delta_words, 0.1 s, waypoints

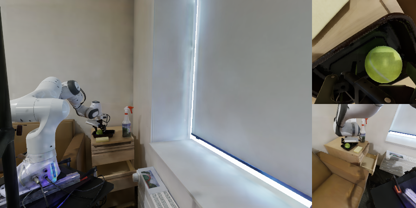R -560 492 1530, -3 94 34, -92 -16 36, 89. Camera 531, 0 12 99, 100 -2 0

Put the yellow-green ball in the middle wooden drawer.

R left 2 down 14 away 9 tipleft 1
